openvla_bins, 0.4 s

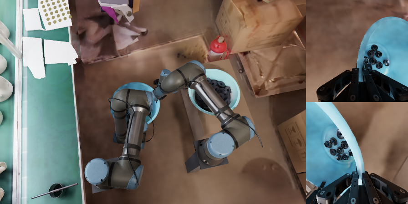R 37 -6 1935, -20 69 70, 94 -7 34, 8. L -148 203 1844, -28 11 95, -3 -99 11, 10. Camera 2011, 0 -38 -92

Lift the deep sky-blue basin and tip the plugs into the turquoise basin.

129 123 117 128 128 128 1 129 123 117 128 128 128 1
